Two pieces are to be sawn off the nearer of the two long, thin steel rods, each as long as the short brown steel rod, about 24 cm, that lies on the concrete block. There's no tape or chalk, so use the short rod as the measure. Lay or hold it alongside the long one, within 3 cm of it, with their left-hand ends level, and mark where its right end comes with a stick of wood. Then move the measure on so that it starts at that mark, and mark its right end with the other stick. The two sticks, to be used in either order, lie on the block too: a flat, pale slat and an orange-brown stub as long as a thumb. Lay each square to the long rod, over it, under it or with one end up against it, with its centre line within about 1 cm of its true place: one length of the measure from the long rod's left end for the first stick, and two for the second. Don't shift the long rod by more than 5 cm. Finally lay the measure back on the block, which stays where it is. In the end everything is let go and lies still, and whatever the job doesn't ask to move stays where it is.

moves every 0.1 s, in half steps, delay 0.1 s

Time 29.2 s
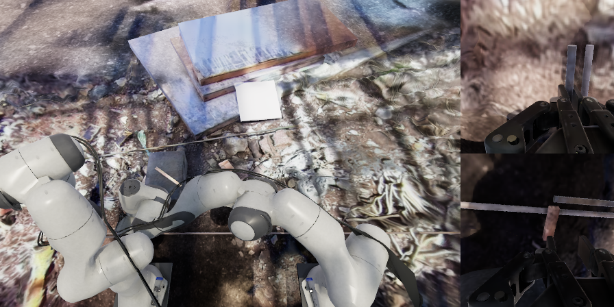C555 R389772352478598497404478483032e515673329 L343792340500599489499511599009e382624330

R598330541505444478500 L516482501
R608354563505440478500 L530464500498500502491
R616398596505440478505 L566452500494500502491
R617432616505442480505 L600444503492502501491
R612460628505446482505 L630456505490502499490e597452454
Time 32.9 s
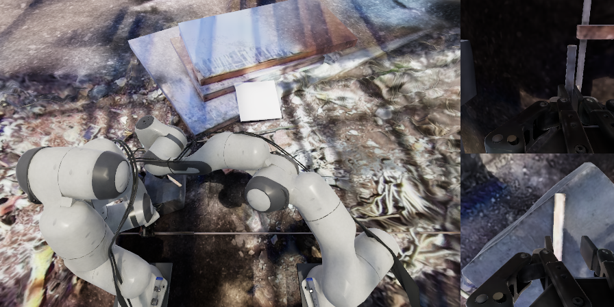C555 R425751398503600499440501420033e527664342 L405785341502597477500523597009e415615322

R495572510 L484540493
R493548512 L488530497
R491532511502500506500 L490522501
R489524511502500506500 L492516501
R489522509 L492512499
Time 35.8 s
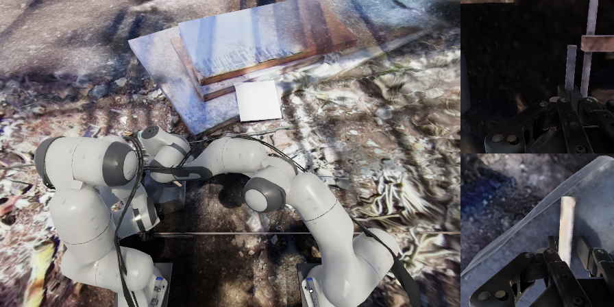C555 R425763398502600499440501420030e526668344 L403791340499597477500523597009e415620332

R496518506
R496518504
R496518504
R496518504
R496518504
R496518506
R496518504
R496518506
R496518506
R496518504
R496518504
R496518504
R496518506
R496514504500500502470
R498508502500500502470
R496508500500500502473
R492510493498500504484
R491510491498500504486
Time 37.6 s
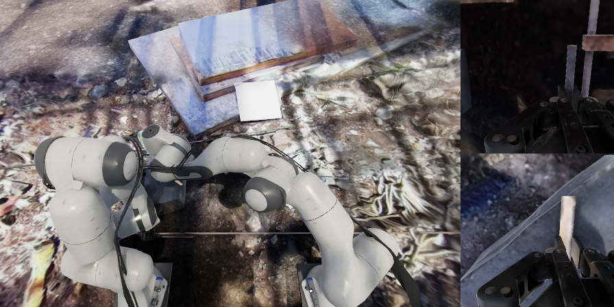C555 R426763400503600500440502420014e526668344 L403791340499597477500523597009e415620332

R491510491498500504486
R491510491498500504486
R491510491
R491510491
R491510491
R491510491
R491510491
R491510491
R491510491
R491510491
R491510491
R491510491
R493490489498510504490
R493470489498520506490
R508450472497538508490
R527430456497554508490
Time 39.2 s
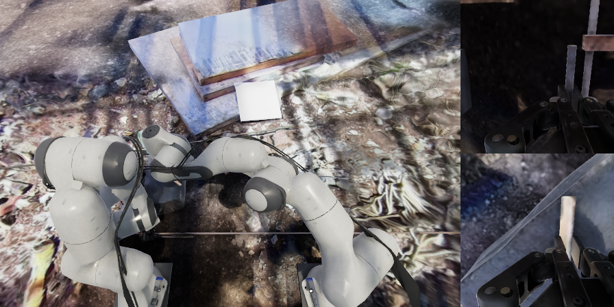C555 R424762400501600500435500424014e527666344 L403791340499597477500523597009e415620332

R559436426496564506490
R591448402496568504490
R614466383496570504490
R631478372496572502490
R639496371496572500490
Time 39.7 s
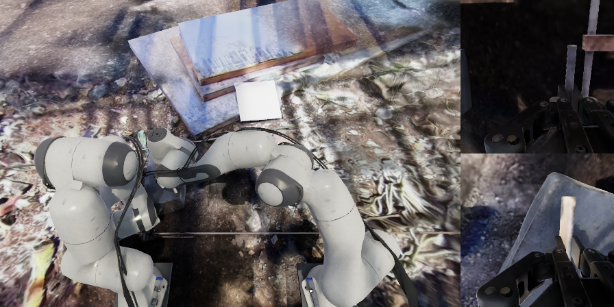C555 R429754386492600500409492459014e536647340 L403791340499597477500523597009e415620332

R639508373496572500490
R622530386498564500490
R605548399500554502490
R577578421500534500490
R552602437500520500490
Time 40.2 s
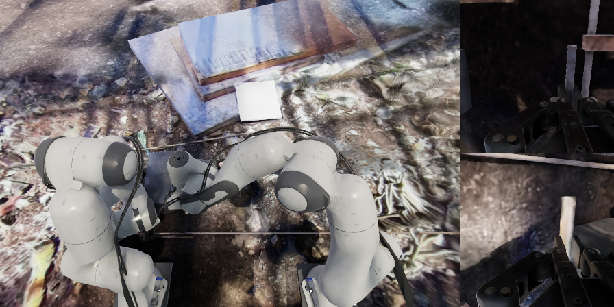C555 R447764366491600501401491496014e542633332 L403791340499597477500523597009e415620332

R527596460502508498490
R510584477
R497550490
R490522497
R488500503
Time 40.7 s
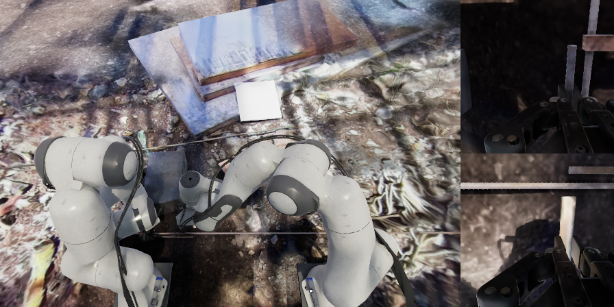C555 R452780360491600501400491499014e539636332 L403791340499597477500523597009e415620332

R487490507
R487490507
R488490505
R490492505
R494494502
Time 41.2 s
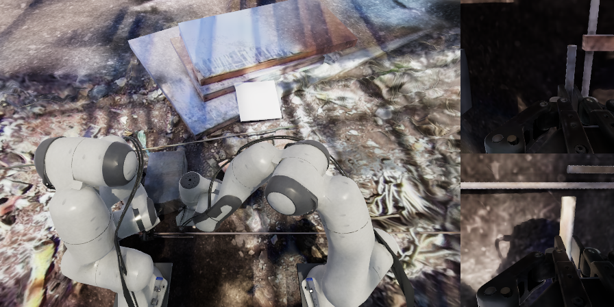C555 R451780361490600502400490499014e538637332 L403791340499597477500523597009e415620332

hold
R504498500
R506500500
R506500500
hold
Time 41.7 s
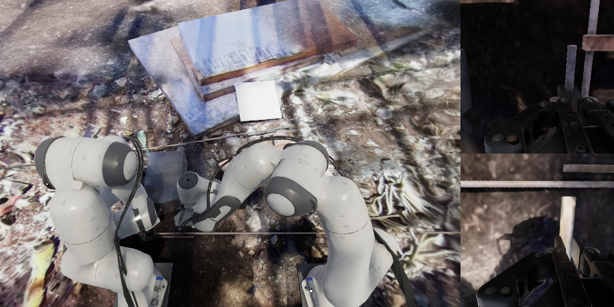C555 R451779361491600502400491499014e538637331 L403791340499597477500523597009e415620332

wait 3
R499518492
R495538482
R494554476
R492568469
R487564477
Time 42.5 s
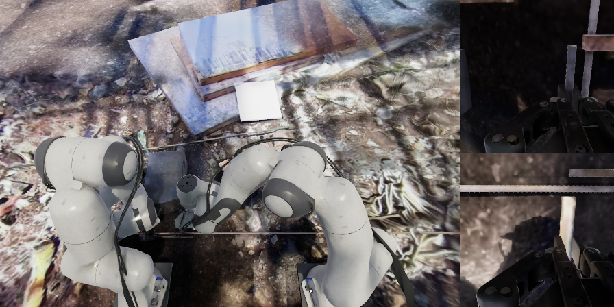C555 R452783358494600502400494499014e536638331 L403791340499597477500523597009e415620332

R487556485498500506490
R486542495498502506490
R486532499500502506490
R486522501500500506490
R484516501500500506490
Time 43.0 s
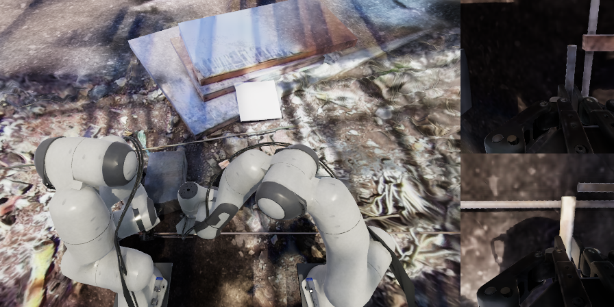C555 R452790356494600502400494499014e533642332 L403791340499597477500523597009e415620332

R484514499500500506490
R486512499500500506490
R486514499
R488514499
R490514499
R494510500
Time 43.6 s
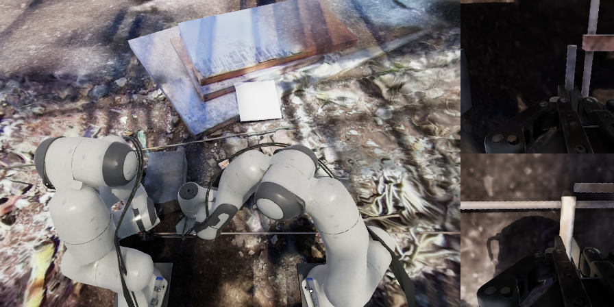C555 R451791356492600502400492499014e532642332 L403791340499597477500523597009e415620332

R496504502
R496500502
hold
hold
hold
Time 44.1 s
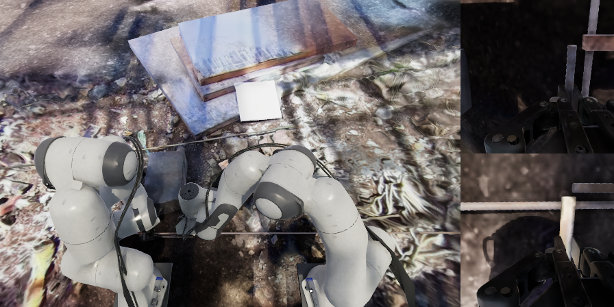C555 R450791356491600502400491499014e532643332 L403791340499597477500523597009e415620332

hold
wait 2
R502498500500500500514
R502496498500500500514
R502496498500500500514
R502496498500500500506
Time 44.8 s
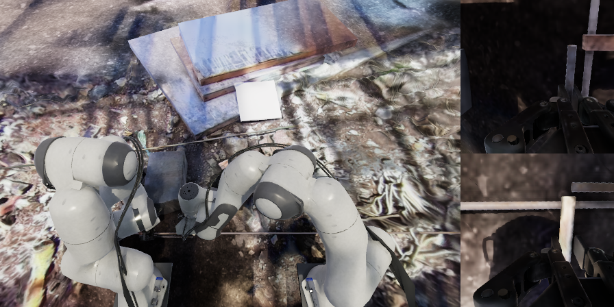C555 R450791356491600502400491499028e532643332 L403791340499597477500523597009e415620332

R504478498
R506458498
R516428497
R528402494
R565374490498500498505
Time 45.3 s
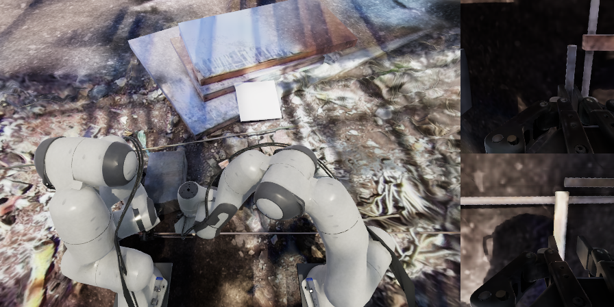C555 R448786358489599503401489499028e535639331 L403791340499597477500523597009e415620332

R601356487496500496505
R643360485496498494517
R673372485496498494513
R692390483496496494522 L500474504496500500491e523478457
R702402481498496494513 L501448508492500499491e512458415
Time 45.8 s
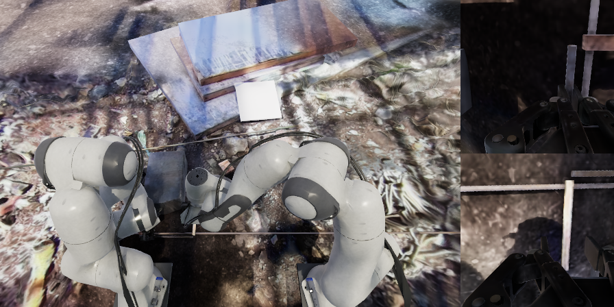C555 R460767359488599502401488501046e548625324 L403791340499597477500523597009e415619331

R702410479501496492524 L507406522490500499491e448432346
R702412481501496492515 L518372535492500497491e376426291
R696412479503496492524 L517340547494498496491e326438250
R692414481502496494516 L510316555498496496491e310458229
R664426481502496494514 L507310583502498494491e330480260
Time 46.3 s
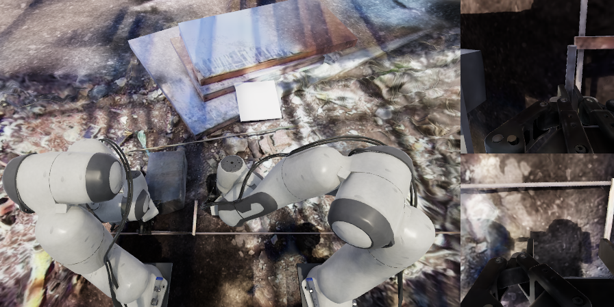C555 R492750360489599500401489501082e567611304 L402776343497595468502532595009e407612311

R640440481502496496505 L505314611509502493491e368498309
R597462482 L505356643519518489491
R565480482 L500406656521536489491
R543492481 L491456664520548493491
R531498482 L485488669518554497491
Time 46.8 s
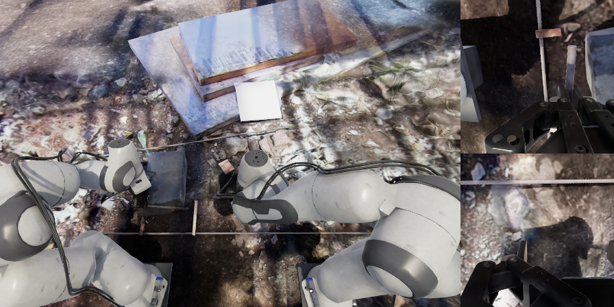C555 R506743359490599503401490500088e576608287 L403751365501598479515520597009e392610290

R527500484 L482504681518554497491
R523500489 L479512691520554499491
R516498495 L474524685520554501491
R510498499 L472534677522554503491
R504498500 L473554636520550505491
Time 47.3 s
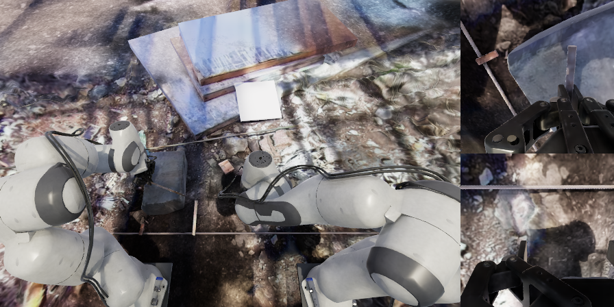C555 R509743357491600501400491499088e577608285 L403751393504600493546505589009e402610306

L475568601518544507491
L480568565512530507491
L483558543508518507491
L484542535504510506491
L486528533504506504491
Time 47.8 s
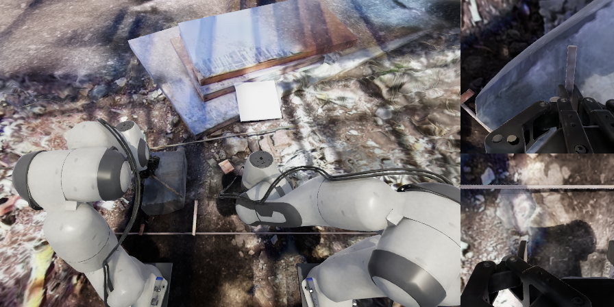C555 R510743357491600501400491499088e577608284 L402760402502600498560501580009e416614319

L488518533506506504491
L490512531506504502491
L490508529506504502491
L492508528506504502491
L492508528506504502491
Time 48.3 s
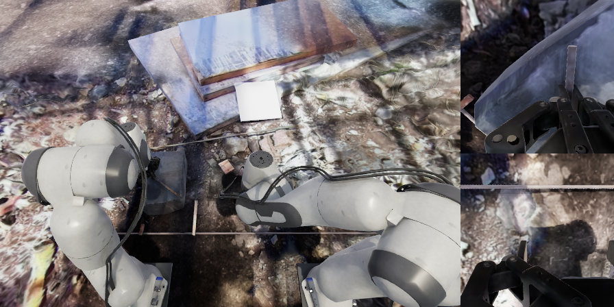C555 R510743357491600501400491499088e577608284 L401762402501600498560501580009e418615322

L492508528504504502491
L492508524
L493506516
L495504510
hold
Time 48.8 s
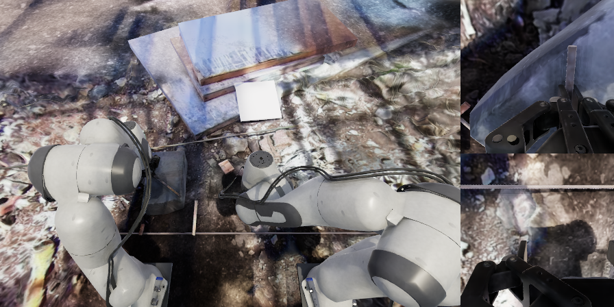C555 R510743357491600501400491499088e577608284 L400763406500600499562501579009e420616324

R500500500
hold
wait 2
L500500500500500500517
L500500500500500500517
L500498500500500500516
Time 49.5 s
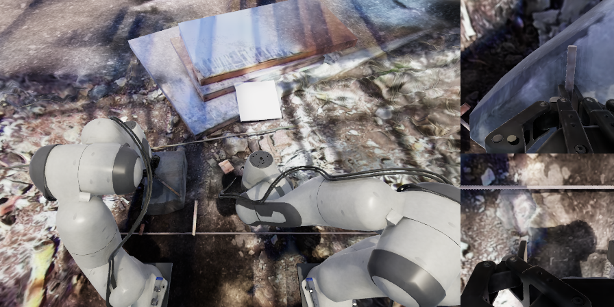C555 R510743357491600501400491499088e577608284 L400763406500600499562501579018e420616325

L506498502500500500507
L506480498
L504460496
L499426492500500500521
L495398482498498500521
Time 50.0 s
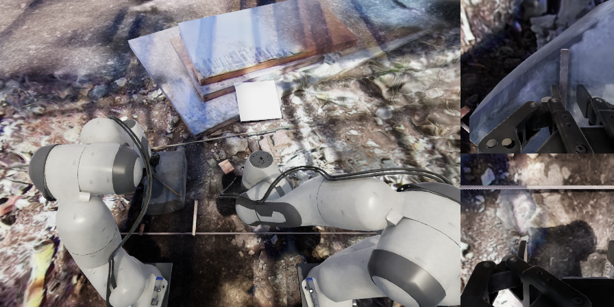C555 R510743357491600501400491499088e577608284 L399761408499600500563501578027e418616323

L478370466498496496540
L461354449497496492537
L458370443499496492540
L462392443499496490532
L481432453499496492524
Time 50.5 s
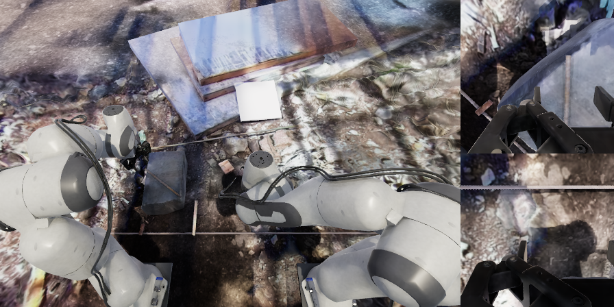C555 R510743357491600501400491499088e577608284 L392741406497600500563502577068e404610308

L497466460498496496515
L506492466496496500506
L508504468494498502500
L508506470494498502500
L506504474
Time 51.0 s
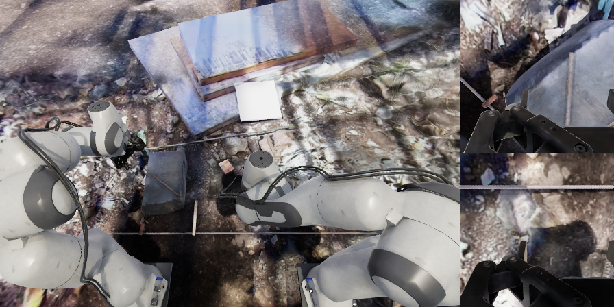C555 R510743357491600501400491499088e577608284 L389734404500600501563499578088e396610299

L507500480
L505498486
L503496492
L500498496
hold
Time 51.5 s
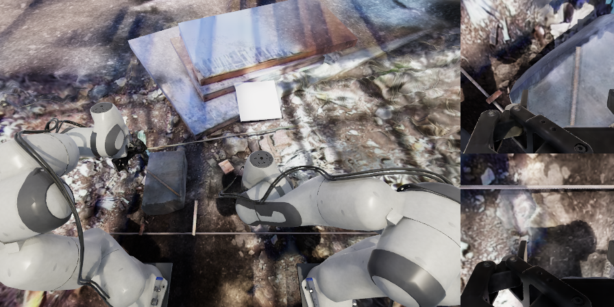C555 R510743357491600501400491499088e577608284 L390734401500600499562501579088e394610298

hold
hold
hold
hold
hold
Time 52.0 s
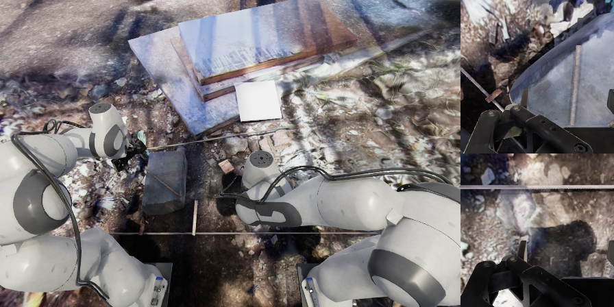C555 R510743357491600501400491499088e577608284 L391734401500600499562500579088e393610297

L496500502
L496500502
L496500502
L496500502
L496500502
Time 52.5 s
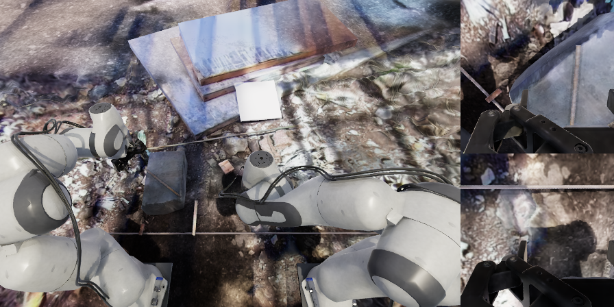C555 R510743357491600501400491499088e577608284 L391734401500600499562500579088e393610297

L496500502
hold
hold
hold
hold
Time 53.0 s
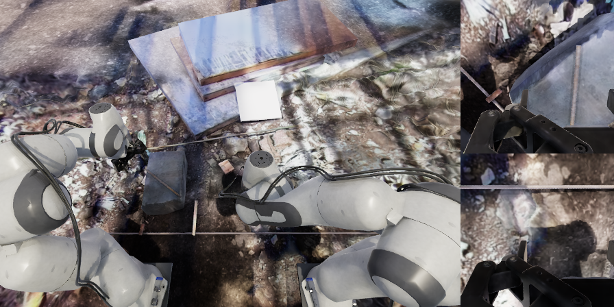C555 R510743357491600501400491499088e577608284 L390734400500600499562501579088e393610297

done
